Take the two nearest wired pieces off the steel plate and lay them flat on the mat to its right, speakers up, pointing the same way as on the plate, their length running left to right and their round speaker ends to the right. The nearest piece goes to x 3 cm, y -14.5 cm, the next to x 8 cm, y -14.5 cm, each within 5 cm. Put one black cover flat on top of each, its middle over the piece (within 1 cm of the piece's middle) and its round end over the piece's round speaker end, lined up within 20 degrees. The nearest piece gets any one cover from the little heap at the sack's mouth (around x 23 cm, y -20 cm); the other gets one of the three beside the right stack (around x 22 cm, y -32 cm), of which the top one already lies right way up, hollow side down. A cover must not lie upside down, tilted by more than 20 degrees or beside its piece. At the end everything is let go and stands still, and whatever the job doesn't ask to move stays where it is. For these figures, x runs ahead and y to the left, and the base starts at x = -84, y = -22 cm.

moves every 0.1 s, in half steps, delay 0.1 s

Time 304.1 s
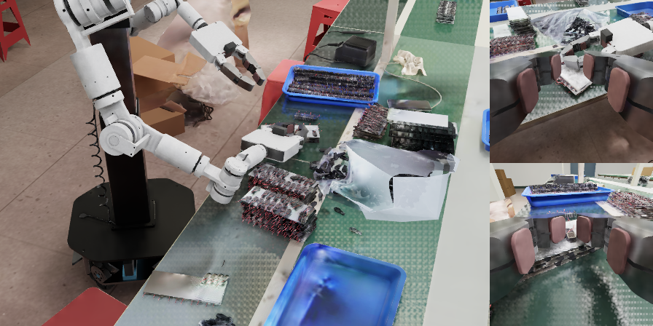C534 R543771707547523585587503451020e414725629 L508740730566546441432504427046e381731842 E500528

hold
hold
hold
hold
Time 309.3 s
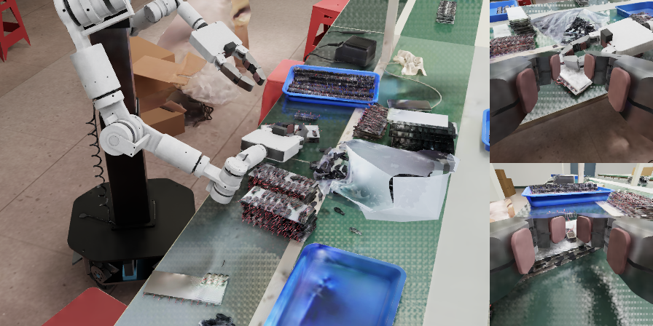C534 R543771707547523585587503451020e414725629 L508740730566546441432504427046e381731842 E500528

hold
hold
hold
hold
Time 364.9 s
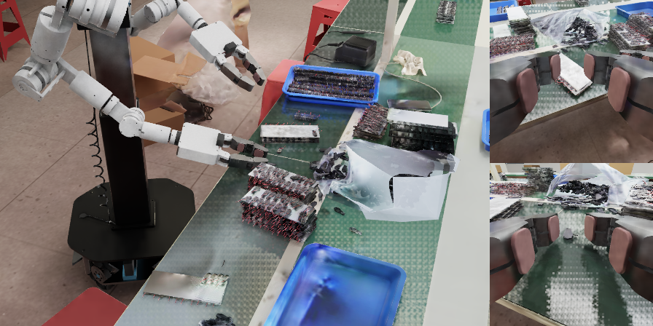C534 R513775666597525494494502400047e342702693 L508740730566546441432504427046e381731842 E500528

hold
hold
hold
hold
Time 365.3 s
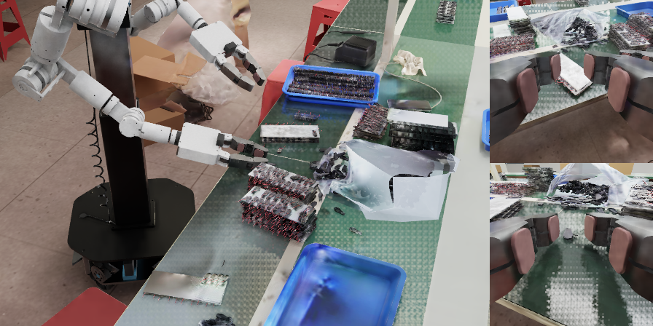C534 R513775666597525494494502400047e342702693 L508740730566546441432504427045e381731842 E500528

hold
hold
hold
hold
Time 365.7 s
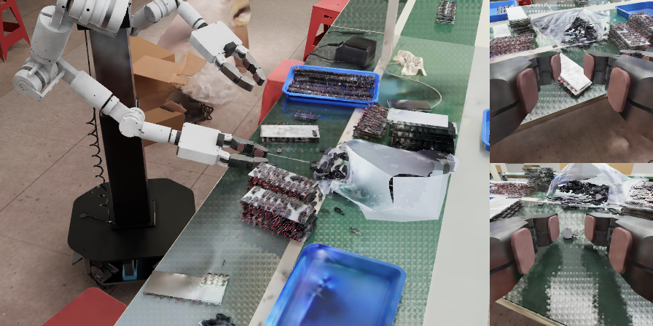C534 R513775666597525494494502400047e342702693 L508740730566546441432504427045e381731842 E500528

R500500500500500500500
hold
R504500501500500500487
R508502503500500500487
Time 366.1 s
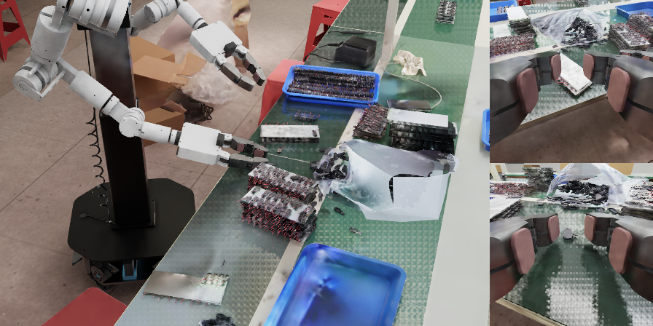C534 R514775666597525494494502400038e343703693 L508740730566546441432504427045e381731842 E500528

R508502503
R506502503
R506500503
R506500503
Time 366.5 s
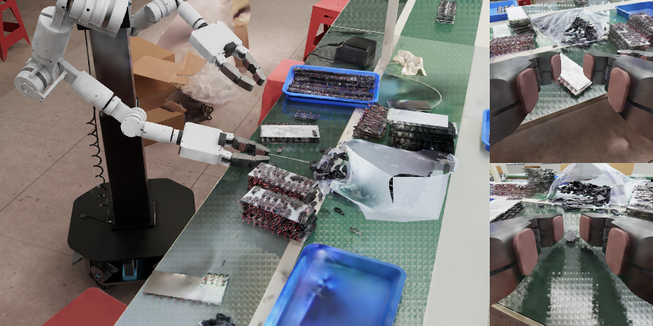C534 R515775667597524495494503400034e344703693 L508740730566546441432504427045e381731842 E500528

R506502503
R506502503
R504500502
R504500502
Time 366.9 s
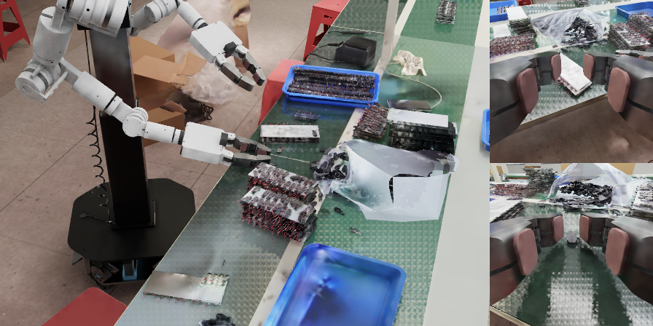C534 R516775667597524495494503400033e344704693 L508740730566546441432504427046e381731842 E500528

R504502502
R506500503
R504500502
R504502501
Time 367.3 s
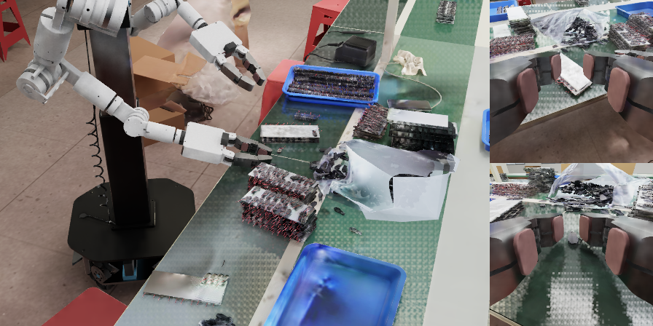C534 R517775668597524495494503400033e345704693 L508740730566546441432504427046e381731842 E500528

R504504499
R502502498
R502502498
hold
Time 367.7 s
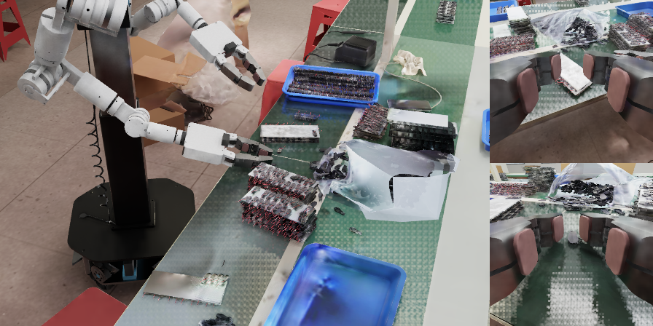C534 R518776668597525495494503400033e346705693 L508740730566546441432504427046e381731842 E500528

hold
hold
hold
hold
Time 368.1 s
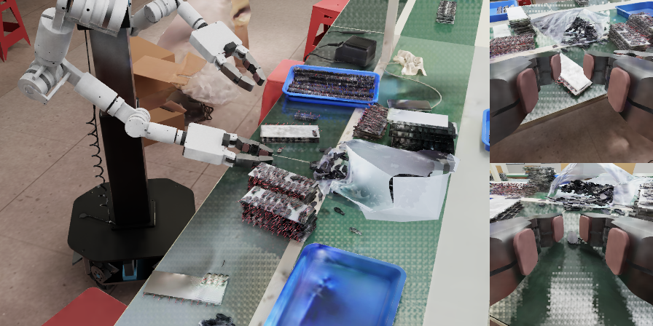C534 R518776668597525495494503400033e346705693 L508740730566546441432504427046e381731842 E500528

hold
hold
hold
hold
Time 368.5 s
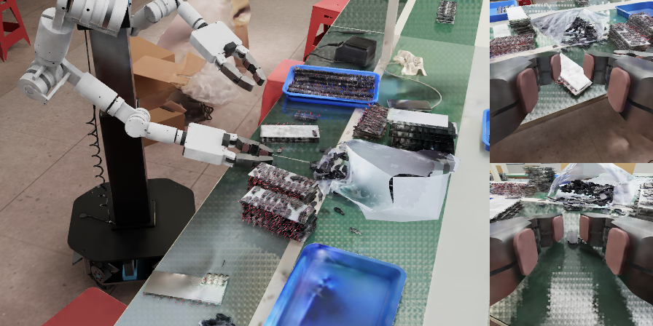C534 R518776668597525495494503400033e346705693 L508740730566546441432504427047e381731842 E500528

hold
hold
hold
hold
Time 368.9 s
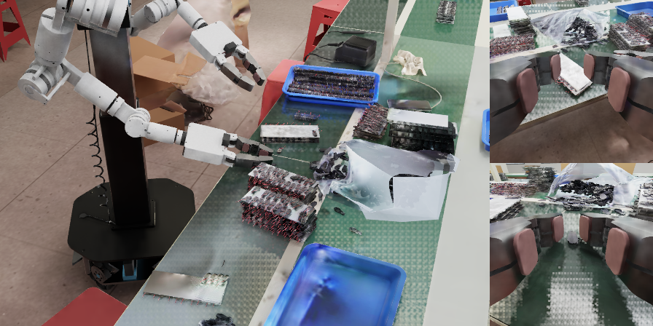C534 R518776668597525495494503400033e346705693 L508740730566546441432504427046e381731842 E500528

hold
hold
hold
hold
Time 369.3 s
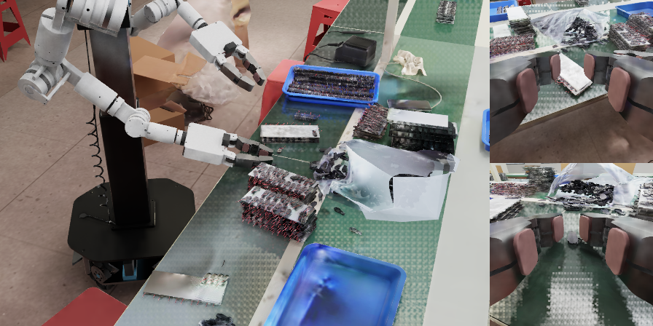C534 R518776668597525495494503400033e346705693 L508740730566546441432504427047e381731842 E500528

hold
hold
hold
hold
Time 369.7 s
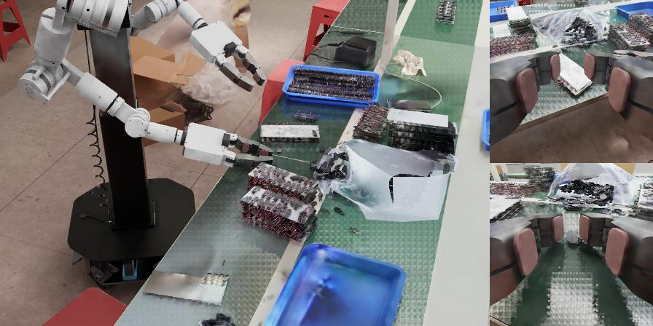C534 R518776668597525495494503400033e346705693 L508740730566546441432504427048e381731842 E500528

hold
hold
hold
hold
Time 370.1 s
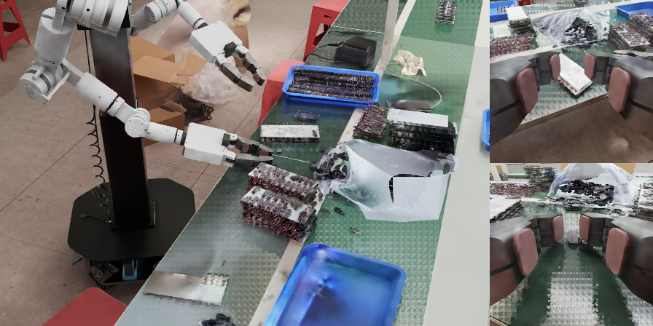C534 R518776668597525495494503400033e346705693 L508740730566546441432504427048e381731842 E500528

hold
hold
hold
hold
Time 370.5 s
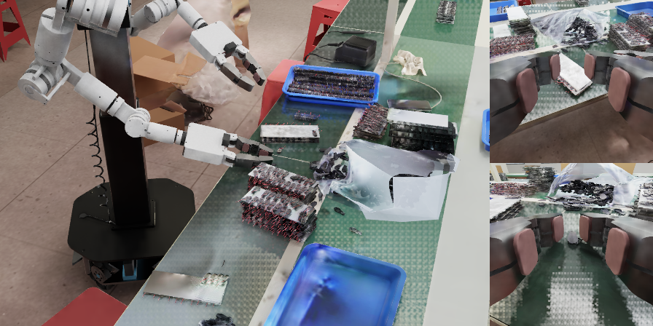C534 R518776668597525495494503400033e346705693 L508740730566546441432504427048e381731842 E500528

hold
hold
hold
hold
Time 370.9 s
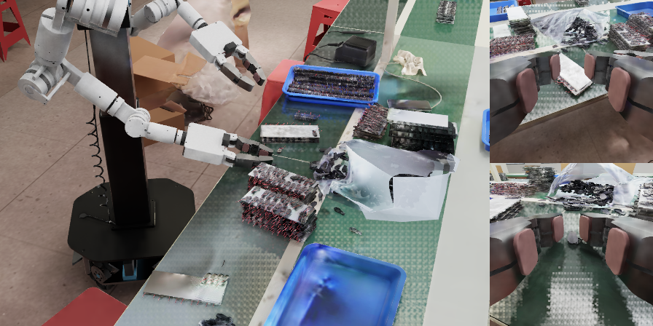C534 R518776668597525495494503400033e346705693 L508740730566546441432504427047e381731842 E500528

hold
hold
hold
hold
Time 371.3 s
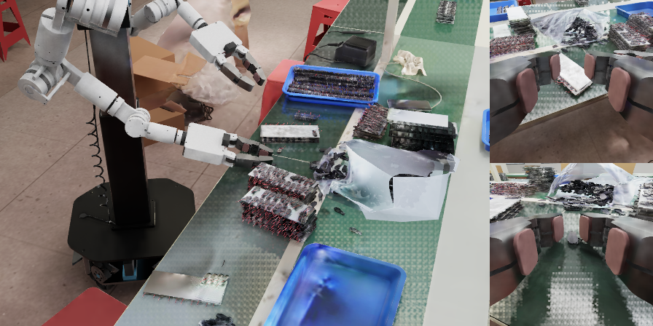C534 R518776668597525495494503400033e346705693 L508740730566546441432504427048e381731842 E500528

hold
hold
hold
hold
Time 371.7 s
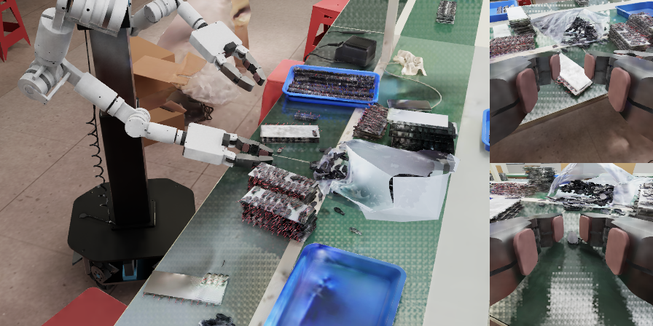C534 R518776668597525495494503400033e346705693 L508740730566546441432504427047e381731842 E500528

hold
hold
hold
hold
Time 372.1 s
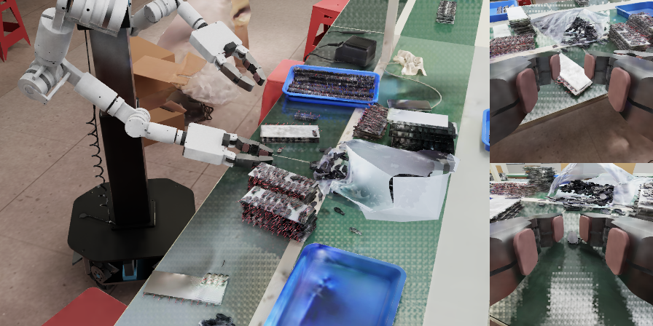C534 R518776668597525495494503400033e346705693 L508740730566546441432504427047e381731842 E500528

hold
hold
hold
hold
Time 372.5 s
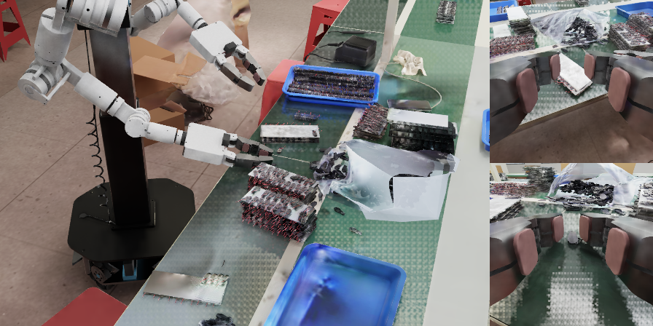C534 R518776668597525495494503400033e346705693 L508740730566546441432504427047e381731842 E500528

hold
hold
hold
hold
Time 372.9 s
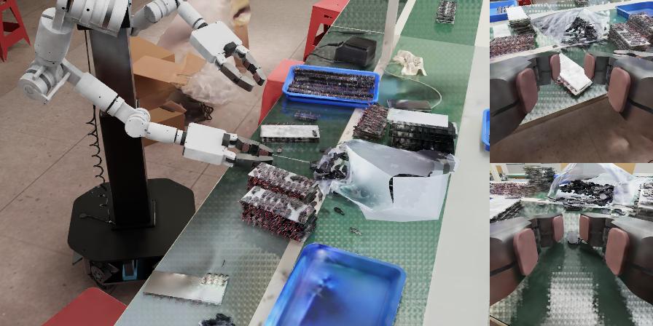C534 R518776668597525495494503400033e346705693 L508740730566546441432504427046e381731842 E500528

hold
hold
hold
hold
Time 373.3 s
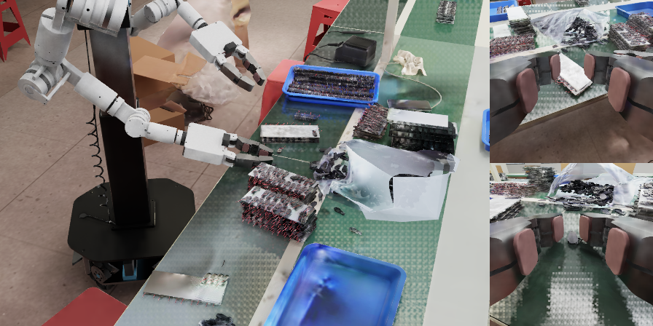C534 R518776668597525495494503400033e346705693 L508740730566546441432504427046e381731842 E500528

hold
hold
hold
hold
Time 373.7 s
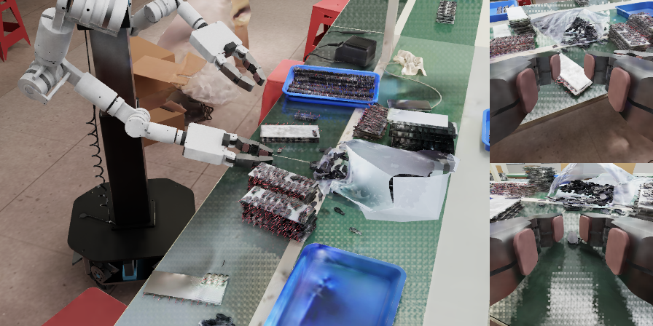C534 R518776668597525495494503400033e346705693 L508740730566546441432504427046e381731842 E500528

hold
hold
hold
hold
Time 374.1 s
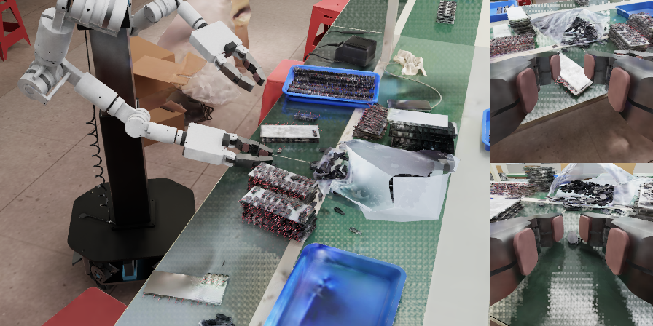C534 R518776668597525495494503400033e346705693 L508740730566546441432504427046e381731842 E500528

hold
hold
hold
hold
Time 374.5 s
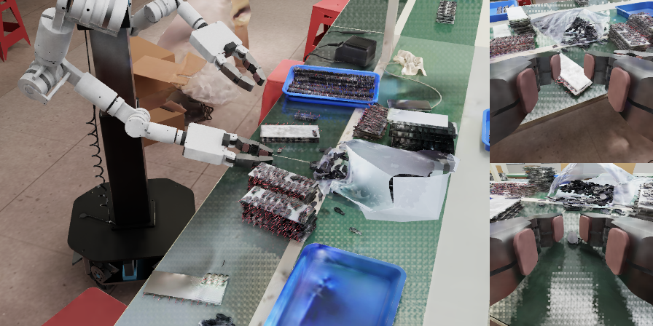C534 R518776668597525495494503400033e346705693 L508740730566546441432504427045e381731842 E500528

hold
hold
hold
hold
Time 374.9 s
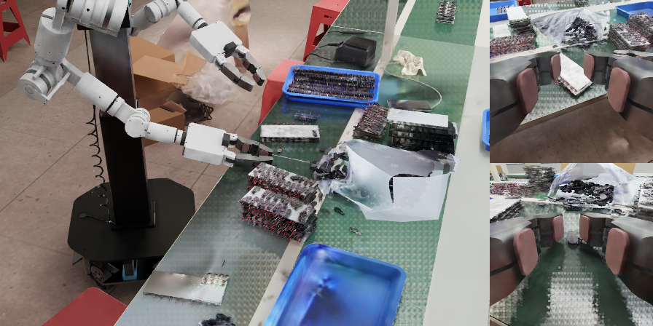C534 R518776668597525495494503400033e346705693 L508740730566546441432504427045e381731842 E500528

hold
hold
hold
hold
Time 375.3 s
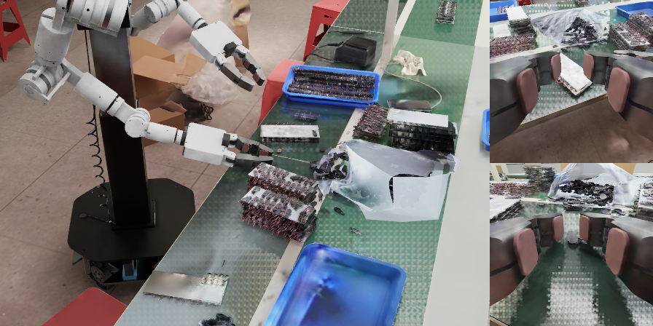C534 R518776668597525495494503400033e346705693 L508740730566546441432504427045e381731842 E500528

hold
hold
hold
hold
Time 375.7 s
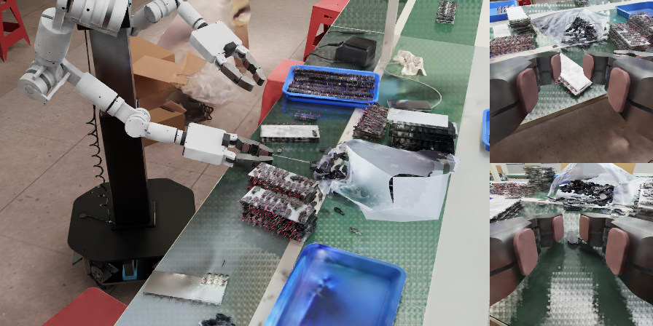C534 R518776668597525495494503400033e346705693 L508740730566546441432504427045e381731842 E500528

hold
hold
hold
hold
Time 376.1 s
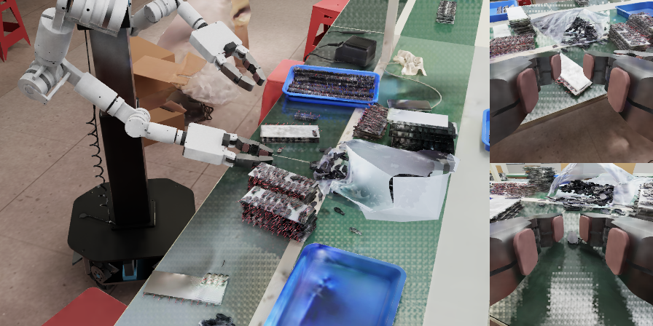C534 R518776668597525495494503400033e346705693 L508740730566546441432504427045e381731842 E500528

hold
hold
hold
hold
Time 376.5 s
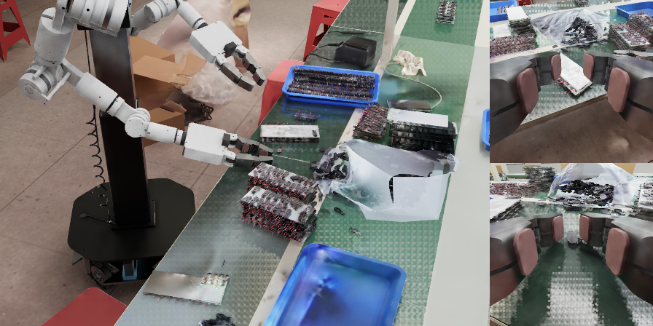C534 R518776668597525495494503400033e346705693 L508740730566546441432504427046e381731842 E500528

hold
hold
hold
hold
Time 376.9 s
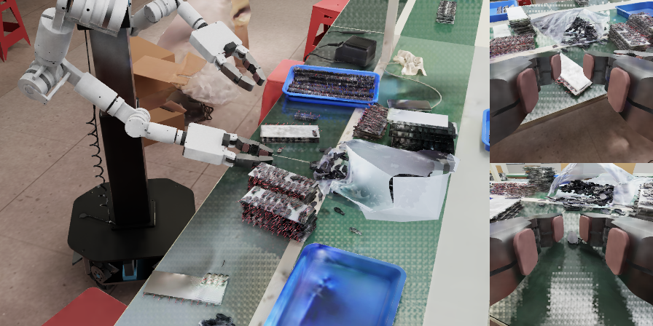C534 R518776668597525495494503400033e346705693 L508740730566546441432504427046e381731842 E500528

hold
hold
hold
hold
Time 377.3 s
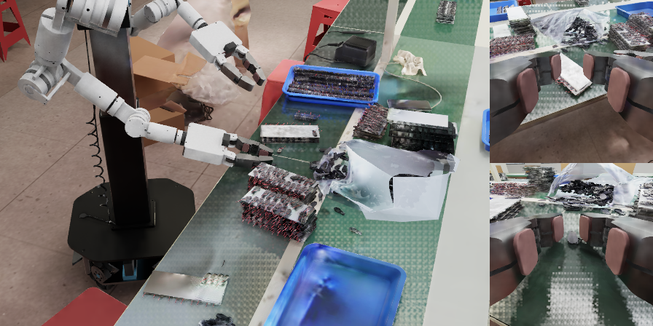C534 R518776668597525495494503400033e346705693 L508740730566546441432504427046e381731842 E500528

hold
hold
hold
hold
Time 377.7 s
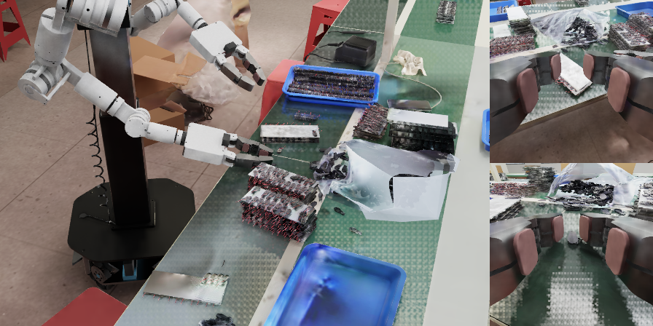C534 R518776668597525495494503400033e346705693 L508740730566546441432504427046e381731842 E500528

hold
hold
hold
hold
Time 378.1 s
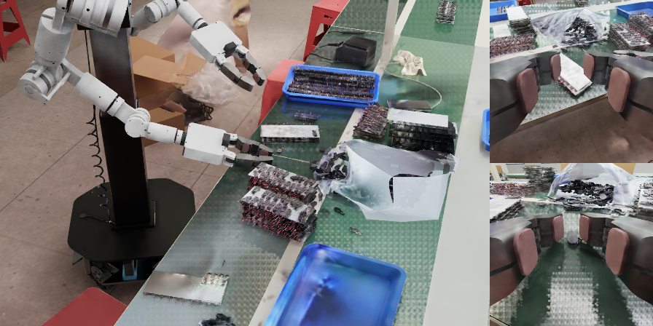C534 R518776668597525495494503400033e346705693 L508740730566546441432504427047e381731842 E500528

hold
hold
hold
hold
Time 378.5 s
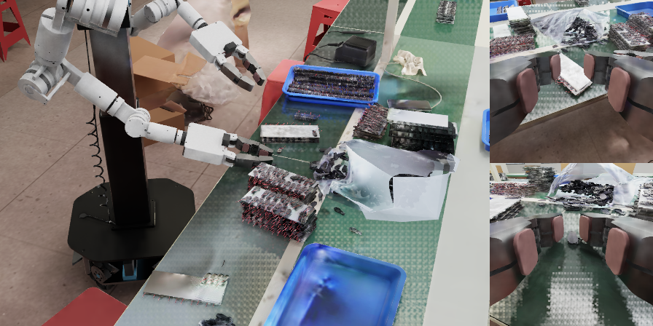C534 R518776668597525495494503400033e346705693 L508740730566546441432504427047e381731842 E500528

hold
hold
hold
hold
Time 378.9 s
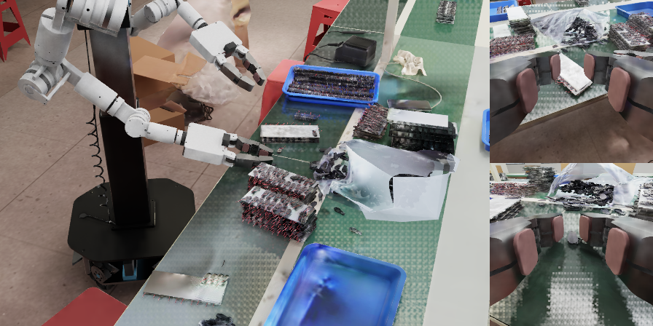C534 R518776668597525495494503400033e346705693 L508740730566546441432504427047e381731842 E500528

hold
hold
hold
hold
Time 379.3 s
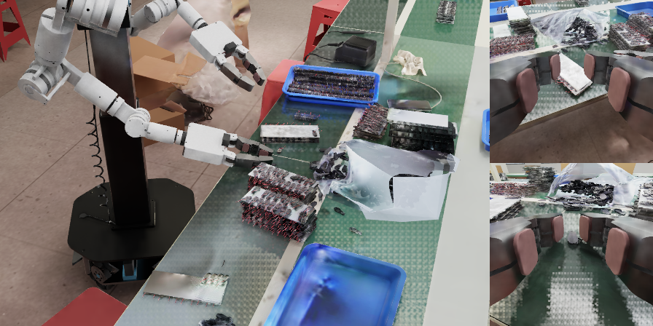C534 R518776668597525495494503400033e346705693 L508740730566546441432504427047e381731842 E500528

hold
hold
hold
hold
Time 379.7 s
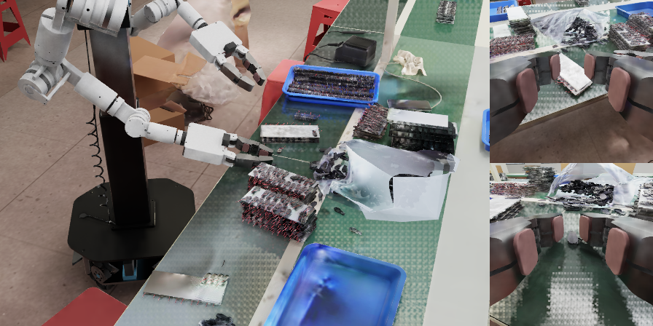C534 R518776668597525495494503400033e346705693 L508740730566546441432504427048e381731842 E500528

hold
hold
hold
hold
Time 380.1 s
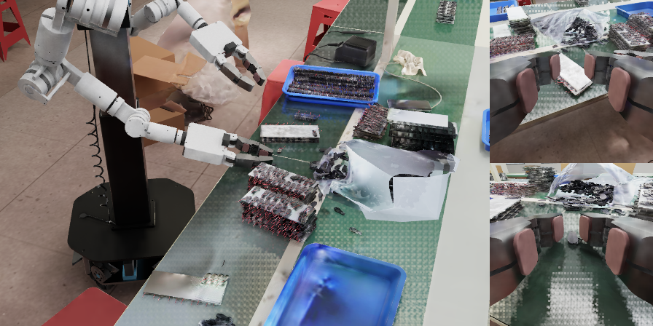C534 R518776668597525495494503400033e346705693 L508740730566546441432504427048e381731842 E500528

hold
hold
hold
hold
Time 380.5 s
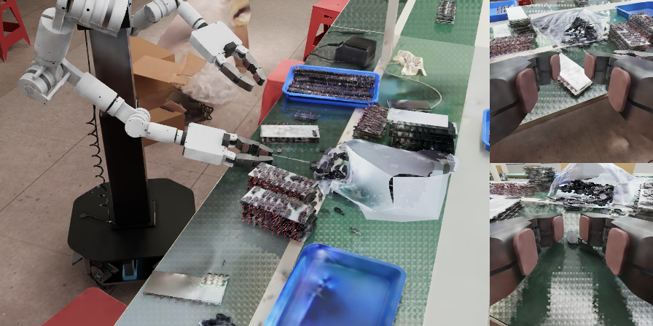C534 R518776668597525495494503400033e346705693 L508740730566546441432504427048e381731842 E500528

hold
hold
hold
hold
